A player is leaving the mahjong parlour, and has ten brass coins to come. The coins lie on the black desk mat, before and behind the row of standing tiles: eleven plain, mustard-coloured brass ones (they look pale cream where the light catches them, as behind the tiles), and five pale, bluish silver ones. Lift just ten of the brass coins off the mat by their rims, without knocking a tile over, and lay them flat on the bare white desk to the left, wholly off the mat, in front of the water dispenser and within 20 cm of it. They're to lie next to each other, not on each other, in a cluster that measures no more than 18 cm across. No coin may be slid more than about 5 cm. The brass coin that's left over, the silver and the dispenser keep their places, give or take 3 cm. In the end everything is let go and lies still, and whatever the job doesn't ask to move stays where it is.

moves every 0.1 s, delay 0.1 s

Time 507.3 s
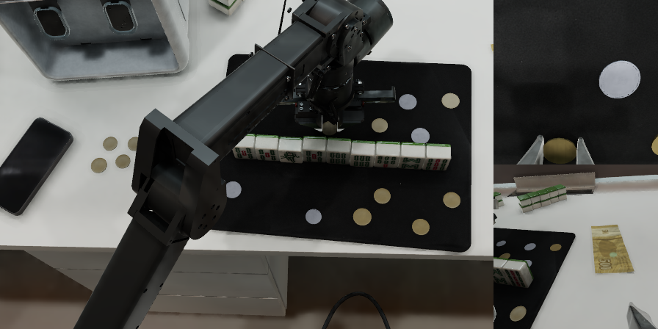C567 R567691313481524595598512516088 L503717352499600499600501496022

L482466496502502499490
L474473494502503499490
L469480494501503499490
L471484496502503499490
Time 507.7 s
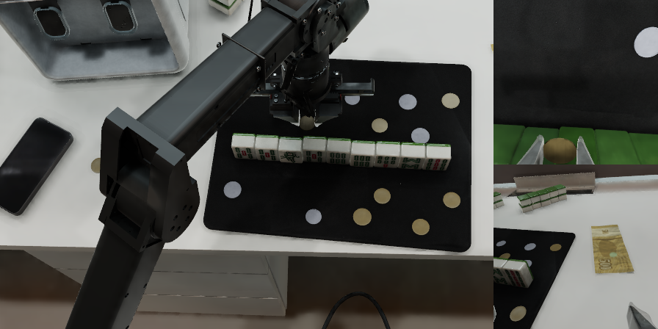C567 R567691313481524595598512516088 L496707350498600498600502494022

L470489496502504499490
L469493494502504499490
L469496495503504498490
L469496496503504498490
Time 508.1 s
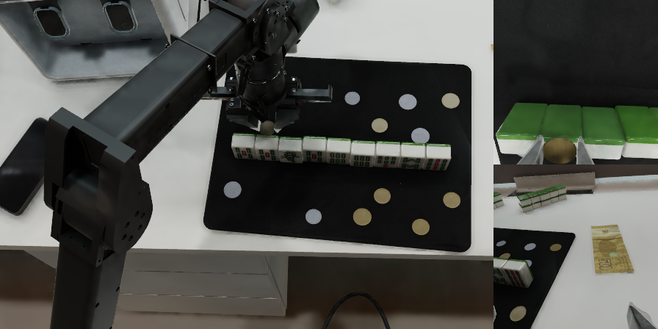C567 R567691313481524595598512516088 L480704347497600497600502491022

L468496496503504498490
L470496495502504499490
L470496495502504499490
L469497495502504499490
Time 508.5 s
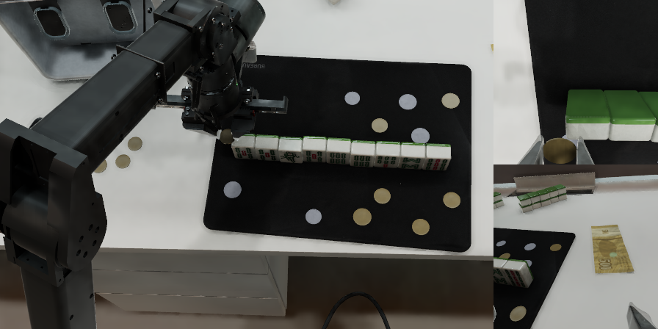C567 R567691313481524595598512516088 L467703344498600498599502488022

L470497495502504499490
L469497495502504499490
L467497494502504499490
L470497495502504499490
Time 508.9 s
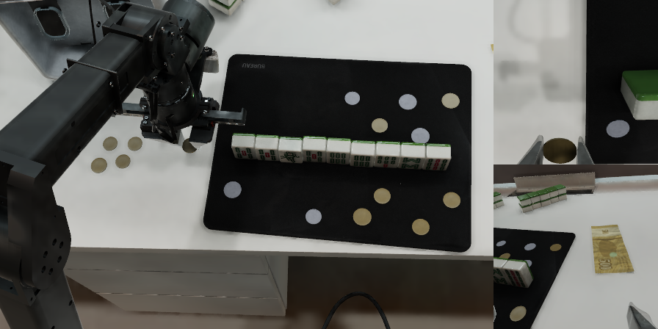C567 R567691313481524595598512516088 L453703341498600498599501485022

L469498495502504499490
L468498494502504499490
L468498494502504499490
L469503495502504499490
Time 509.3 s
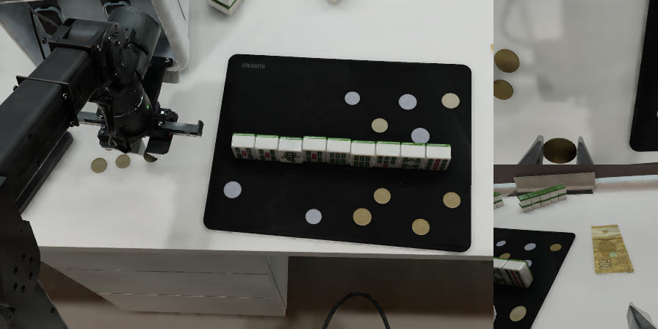C567 R567691313481524595598512516088 L440703338499600498598501482022

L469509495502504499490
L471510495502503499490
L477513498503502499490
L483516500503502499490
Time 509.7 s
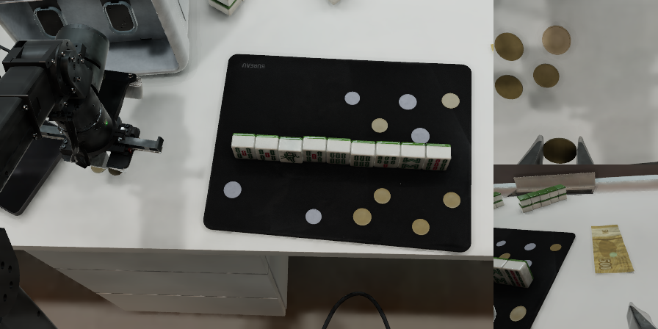C567 R567691313481524595598512516088 L428706335499600498598501480022

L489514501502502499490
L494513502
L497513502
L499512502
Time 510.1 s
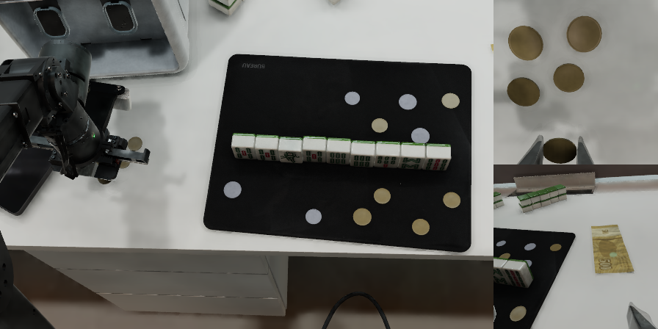C567 R567691313481524595598512516088 L422712334499600499598501479022

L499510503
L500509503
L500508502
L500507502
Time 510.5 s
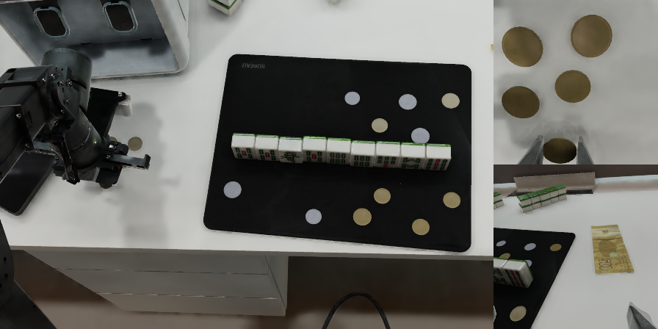C567 R567691313481524595598512516088 L422716334499600499598501478022

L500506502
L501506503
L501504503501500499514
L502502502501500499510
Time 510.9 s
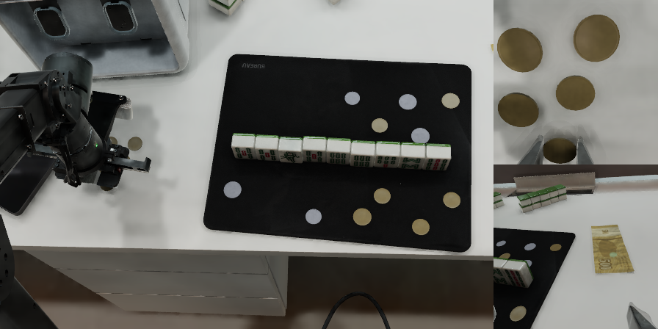C567 R567691313481524595598512516088 L421718334499600499598501478023

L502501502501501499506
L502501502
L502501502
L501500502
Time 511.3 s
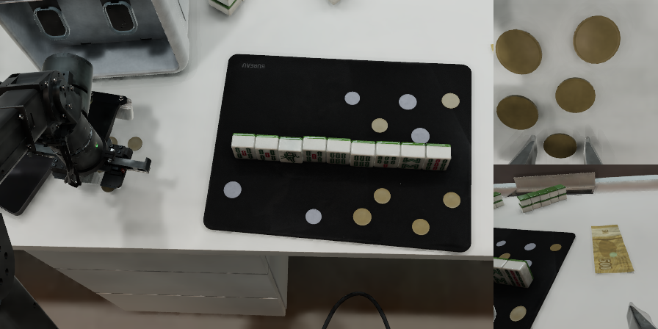C567 R567691313481524595598512516088 L421718334499600499598500478031

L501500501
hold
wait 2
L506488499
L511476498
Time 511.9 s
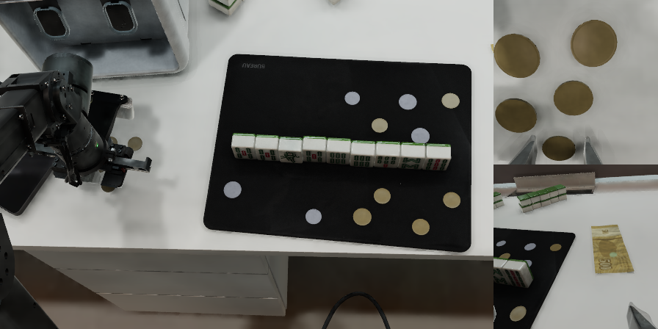C567 R567691313481524595598512516088 L422718335500600499597500478031

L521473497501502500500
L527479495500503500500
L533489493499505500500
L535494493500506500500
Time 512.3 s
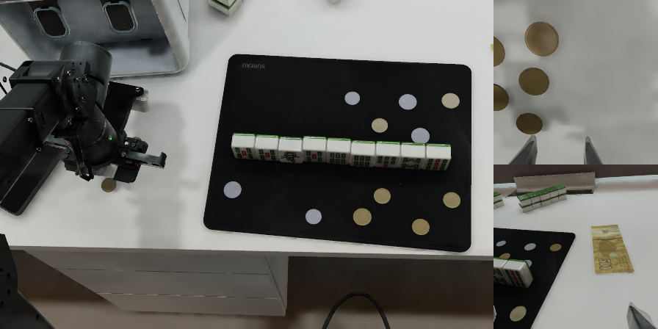C567 R567691313481524595598512516088 L430710334500600500596500473031

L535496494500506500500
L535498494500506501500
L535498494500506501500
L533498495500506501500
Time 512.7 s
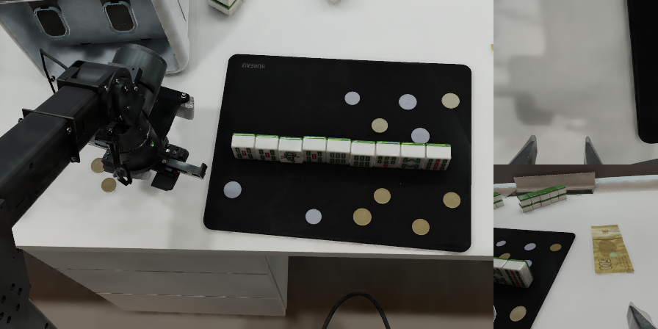C567 R567691313481524595598512516088 L445710331501600500593499463031

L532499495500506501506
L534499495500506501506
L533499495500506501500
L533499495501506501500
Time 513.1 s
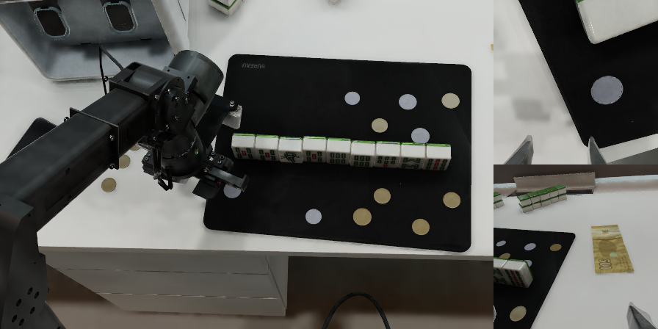C567 R567691313481524595598512516088 L457710329501600499589499455036

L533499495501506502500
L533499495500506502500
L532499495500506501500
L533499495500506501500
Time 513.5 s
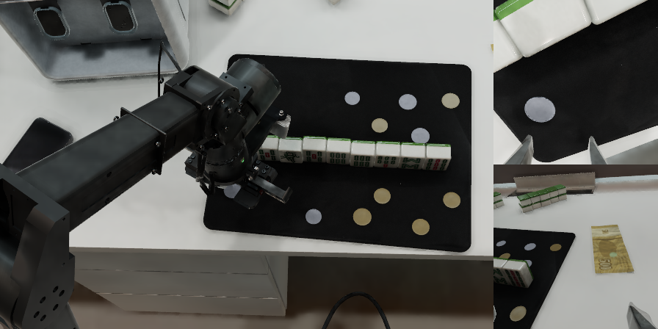C567 R567691313481524595598512516088 L472710326501600500584499445036

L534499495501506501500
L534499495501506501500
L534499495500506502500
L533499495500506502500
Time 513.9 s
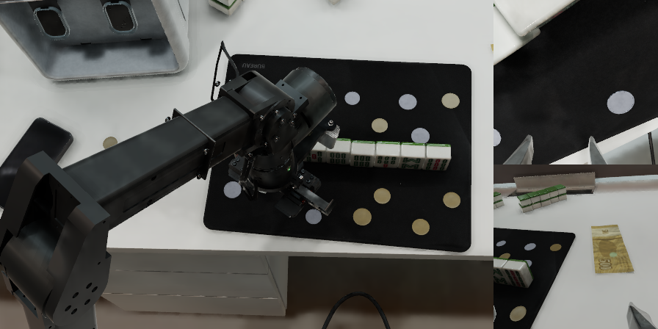C567 R567691313481524595598512516088 L486710324501600500578499437036

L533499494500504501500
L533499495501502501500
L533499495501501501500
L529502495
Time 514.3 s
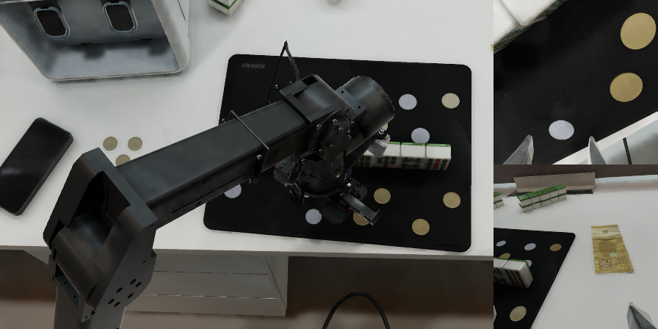C567 R567691313481524595598512516088 L500710321501600500574499432036

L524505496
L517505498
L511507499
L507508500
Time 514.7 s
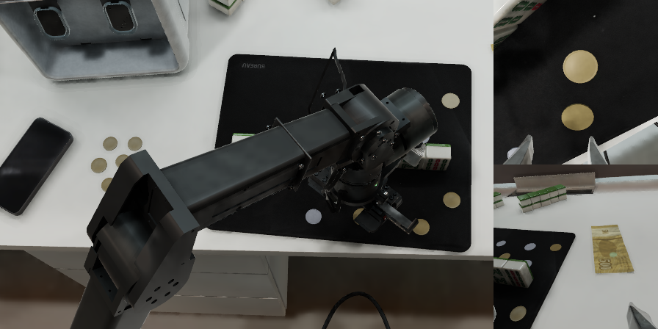C567 R567691313481524595598512516088 L509713319500600499573499432036

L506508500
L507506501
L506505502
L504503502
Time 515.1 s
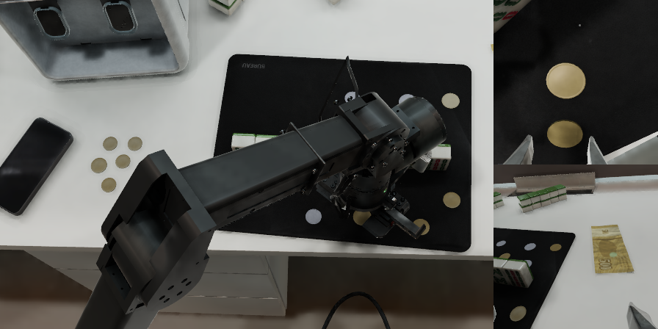C567 R567691313481524595598512516088 L511716318499600499573500432036

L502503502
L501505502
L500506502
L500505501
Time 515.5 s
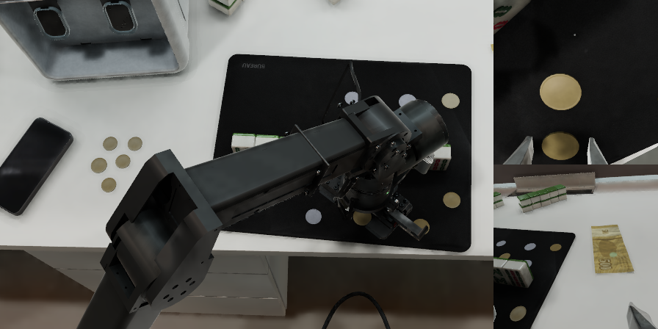C567 R567691313481524595598512516088 L512718319500600499574500432036

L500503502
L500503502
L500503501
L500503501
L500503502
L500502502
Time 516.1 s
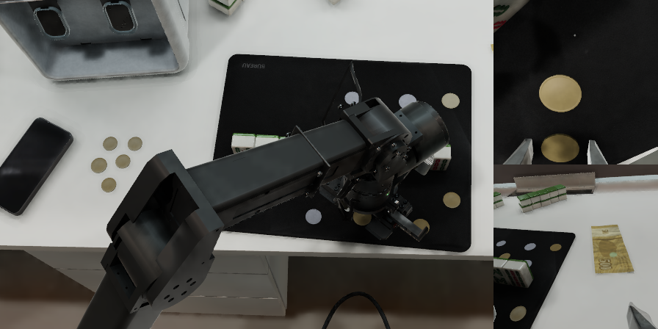C567 R567691313481524595598512516088 L512718319500600500574500432036

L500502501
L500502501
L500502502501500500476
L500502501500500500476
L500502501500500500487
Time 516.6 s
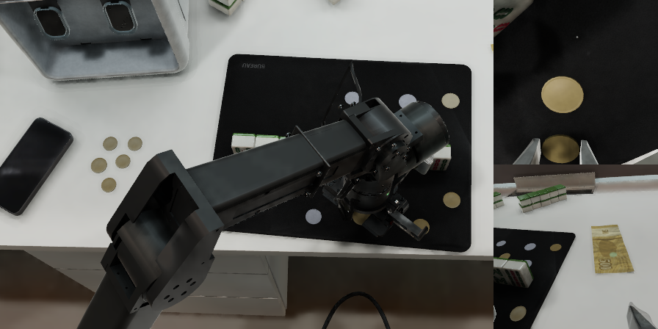C567 R567691313481524595598512516088 L512718319499600501574501432025

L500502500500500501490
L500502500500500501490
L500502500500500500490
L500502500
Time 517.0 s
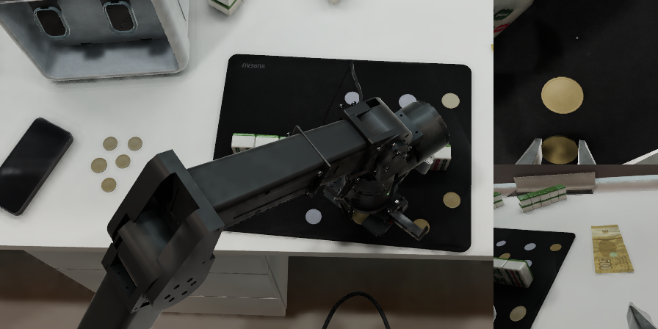C567 R567691313481524595598512516088 L512718319499600500574501432024

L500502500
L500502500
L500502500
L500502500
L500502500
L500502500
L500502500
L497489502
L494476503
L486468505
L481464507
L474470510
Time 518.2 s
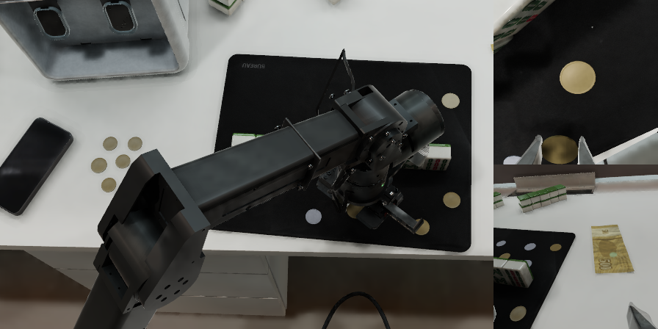C567 R567691313481524595598512516088 L509712320499600500574501433024

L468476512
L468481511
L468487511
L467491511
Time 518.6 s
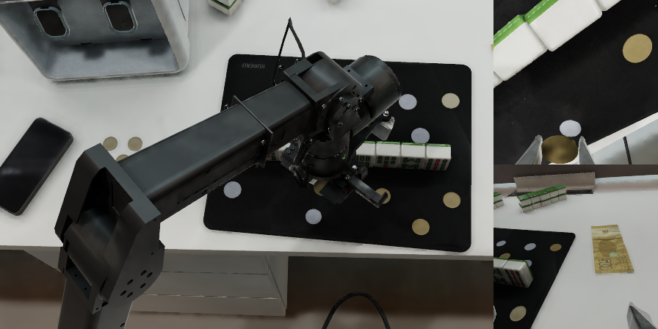C567 R567691313481524595598512516088 L498705326499600500575501433024

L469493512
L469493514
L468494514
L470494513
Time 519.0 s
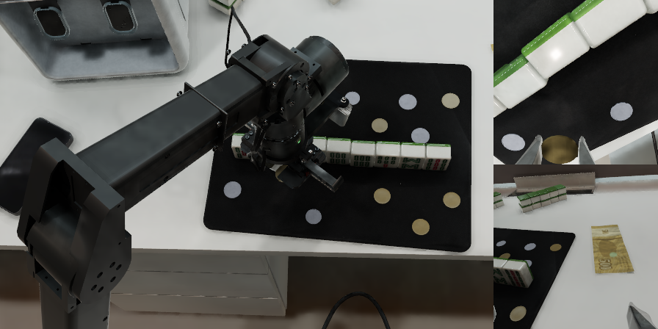C567 R567691313481524595598512516088 L487705330499600499575501433024

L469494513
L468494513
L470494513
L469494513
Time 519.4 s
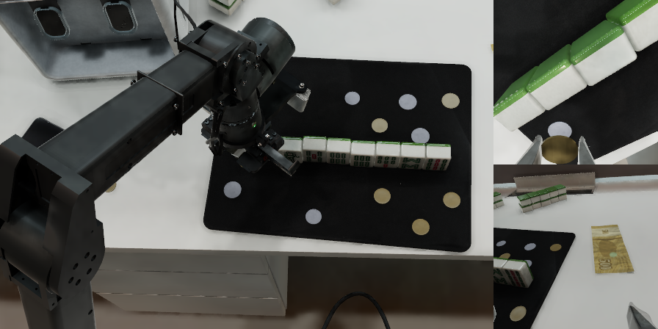C567 R567691313481524595598512516088 L473705337499600499575500434024

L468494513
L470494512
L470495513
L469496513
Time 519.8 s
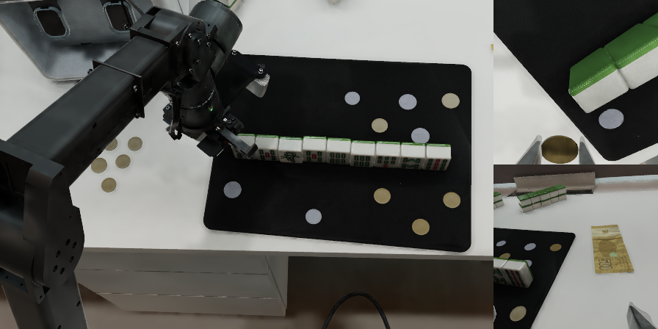C567 R567691313481524595598512516088 L460705343499600499575500434024

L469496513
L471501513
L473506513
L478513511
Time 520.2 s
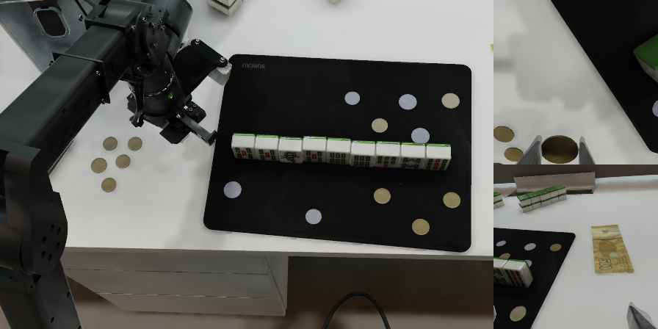C567 R567691313481524595598512516088 L449705347500600500575500434024

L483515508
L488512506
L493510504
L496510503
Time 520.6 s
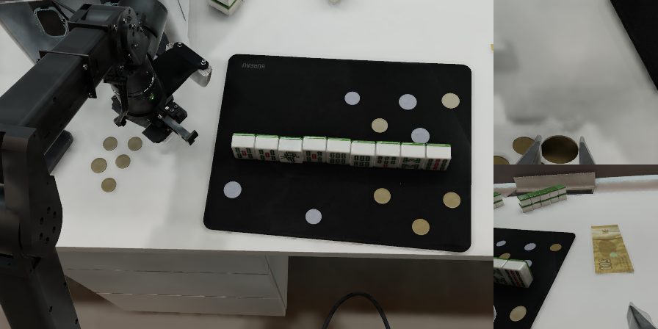C567 R567691313481524595598512516088 L441712351500600499574500433024

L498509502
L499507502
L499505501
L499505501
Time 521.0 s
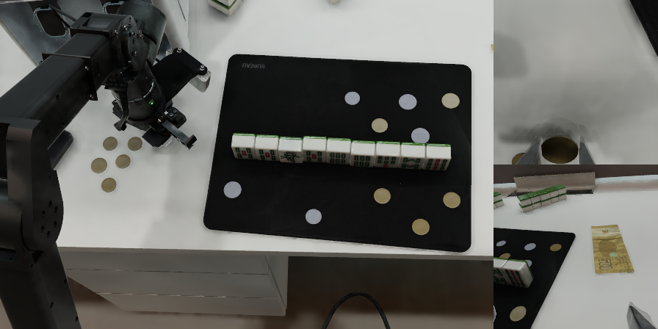C567 R567691313481524595598512516088 L440716352500600500574500433024

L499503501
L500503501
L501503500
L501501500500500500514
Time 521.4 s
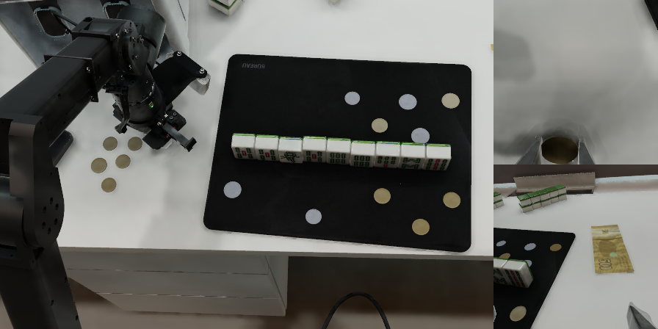C567 R567691313481524595598512516088 L440718352500600500574500433024

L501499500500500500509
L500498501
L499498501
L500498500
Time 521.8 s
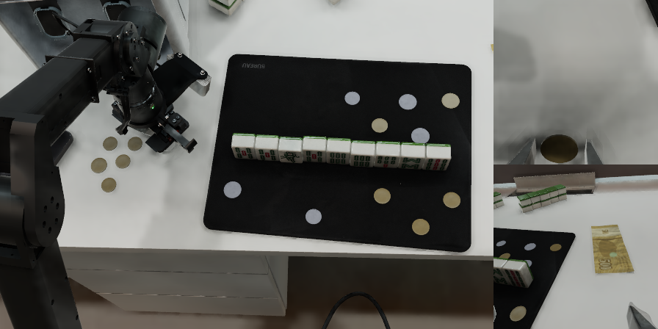C567 R567691313481524595598512516088 L440719352500600500574499433033

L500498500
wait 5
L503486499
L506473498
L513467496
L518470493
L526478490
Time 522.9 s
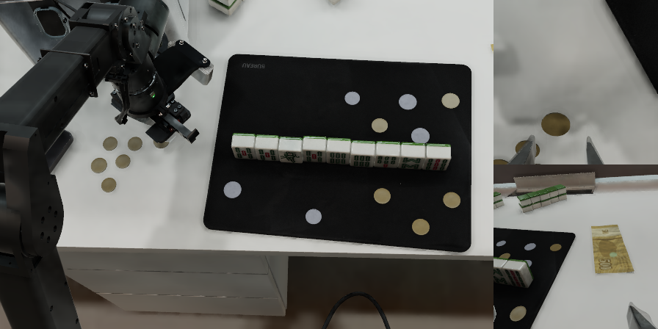C567 R567691313481524595598512516088 L443710351500600500573500432033

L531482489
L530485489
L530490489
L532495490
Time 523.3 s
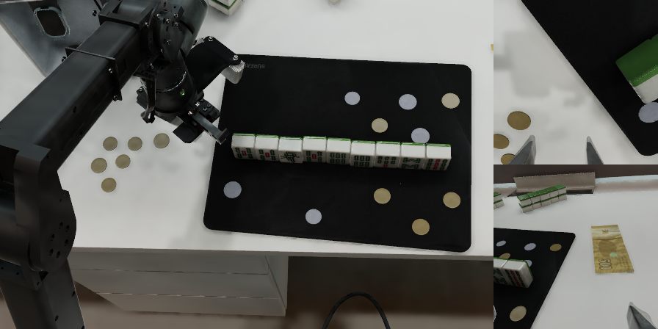C567 R567691313481524595598512516088 L455704347500600499573500432033

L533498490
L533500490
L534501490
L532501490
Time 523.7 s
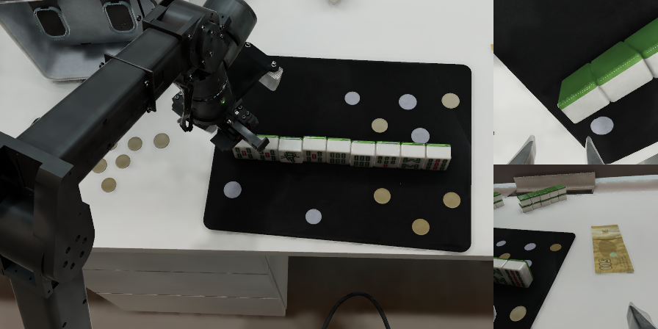C567 R567691313481524595598512516088 L468703343500600500573500432033

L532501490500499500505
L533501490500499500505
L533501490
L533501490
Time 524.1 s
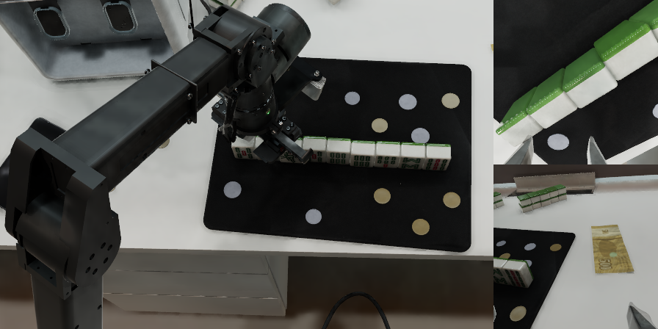C567 R567691313481524595598512516088 L481703339500600500573500431036

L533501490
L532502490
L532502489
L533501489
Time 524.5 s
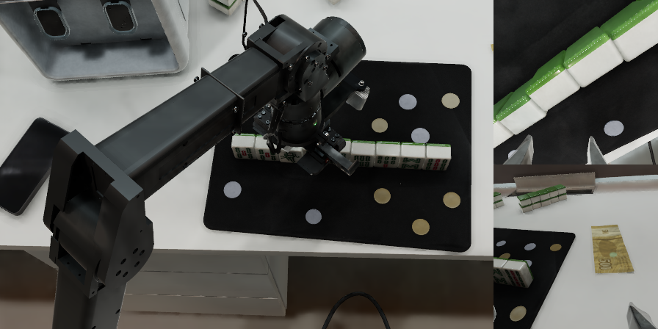C567 R567691313481524595598512516088 L494703335500600500573500431036

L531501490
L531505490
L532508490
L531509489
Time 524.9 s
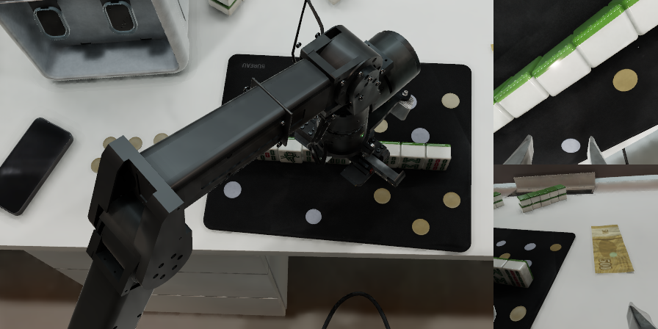C567 R567691313481524595598512516088 L507704331500600501573500431036

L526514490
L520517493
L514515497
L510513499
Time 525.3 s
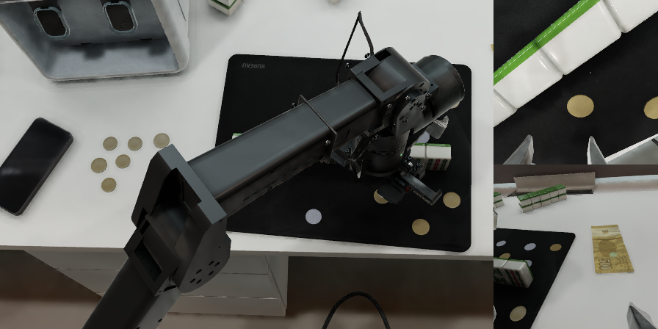C567 R567691313481524595598512516088 L516709327499600500573501432036

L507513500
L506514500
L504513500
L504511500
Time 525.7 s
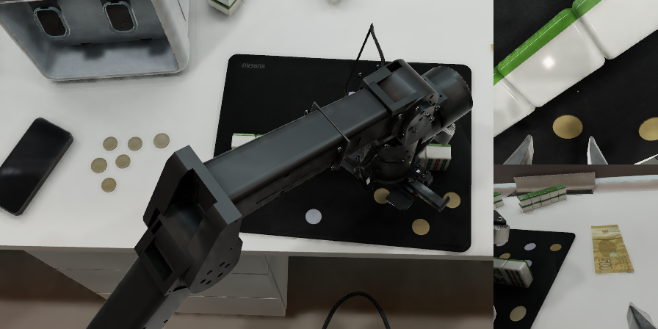C567 R567691313481524595598512516088 L519713326499600500573501432036

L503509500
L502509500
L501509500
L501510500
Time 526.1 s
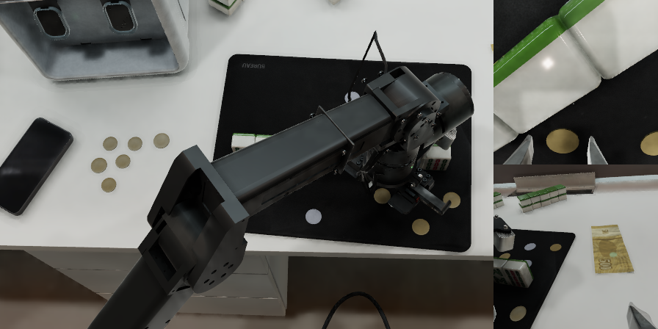C567 R567691313481524595598512516088 L520717326499600500573501432036

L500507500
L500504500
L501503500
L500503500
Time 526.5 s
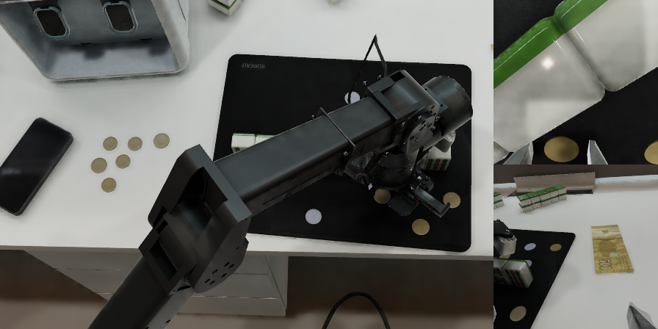C567 R567691313481524595598512516088 L520718326499600500573501432036

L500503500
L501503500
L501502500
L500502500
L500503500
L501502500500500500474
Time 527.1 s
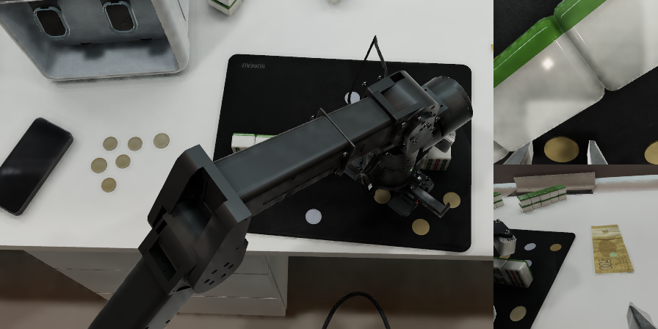C567 R567691313481524595598512516088 L520718326499600500573501432036

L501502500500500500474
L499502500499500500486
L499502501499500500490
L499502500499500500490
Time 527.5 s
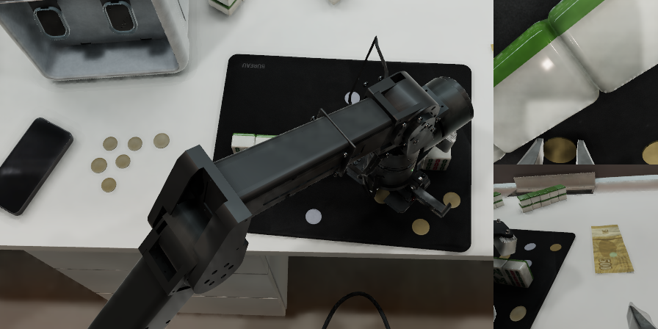C567 R567691313481524595598512516088 L520718326500600501573501432022

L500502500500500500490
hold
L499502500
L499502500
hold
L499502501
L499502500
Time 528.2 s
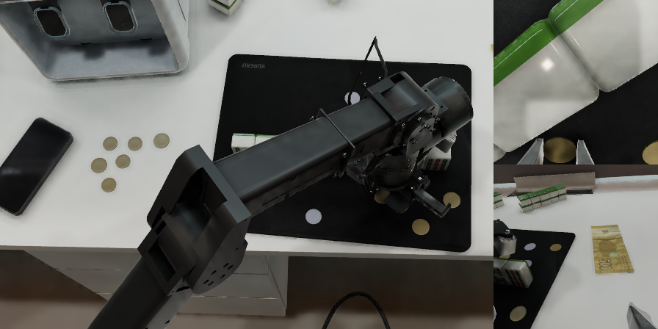C567 R567691313481524595598512516088 L520718326500600501573501432022

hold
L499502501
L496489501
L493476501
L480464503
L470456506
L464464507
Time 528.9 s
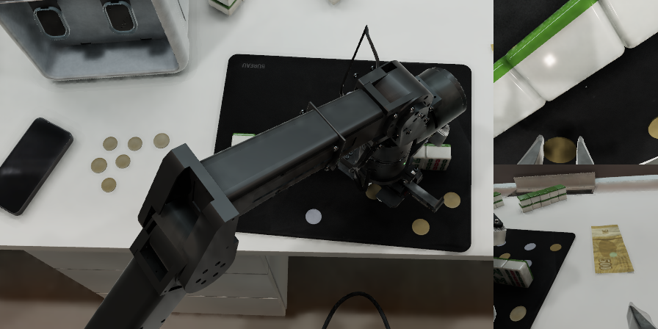C567 R567691313481524595598512516088 L515712327499600500574501432022

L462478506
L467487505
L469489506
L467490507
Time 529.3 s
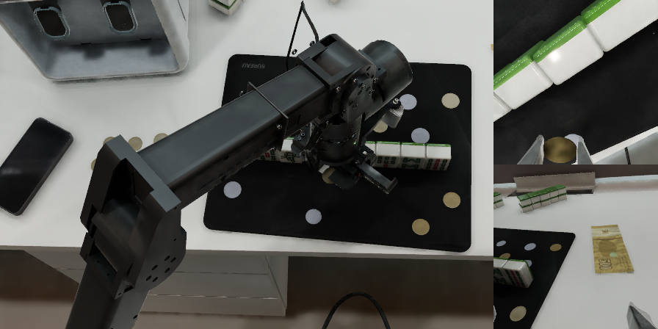C567 R567691313481524595598512516088 L502706329498600499574501433022

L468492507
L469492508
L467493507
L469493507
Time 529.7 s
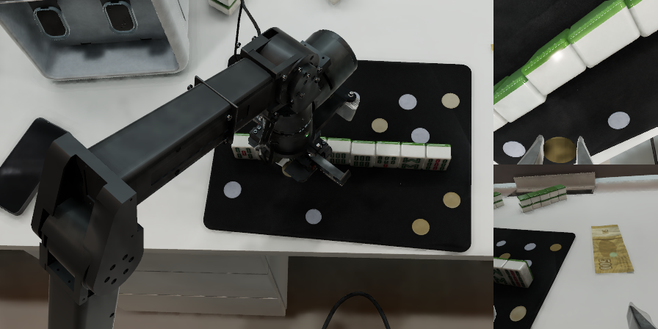C567 R567691313481524595598512516088 L487705333498600499574501433022

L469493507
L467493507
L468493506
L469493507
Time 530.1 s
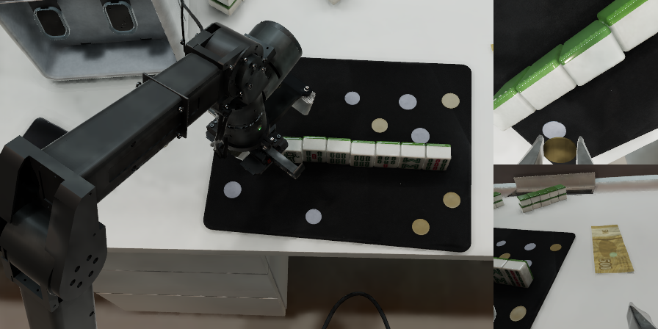C567 R567691313481524595598512516088 L476705335498600499574501433022

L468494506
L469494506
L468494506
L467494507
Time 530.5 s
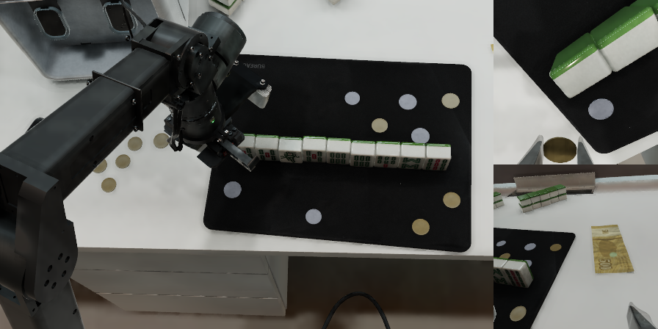C567 R567691313481524595598512516088 L460704338499600499575501433022

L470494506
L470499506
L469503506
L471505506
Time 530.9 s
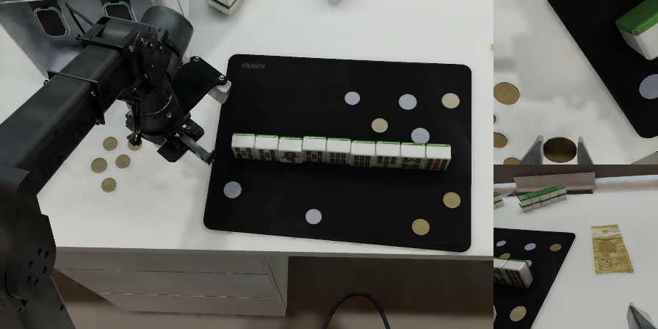C567 R567691313481524595598512516088 L447705341499600499574500433022

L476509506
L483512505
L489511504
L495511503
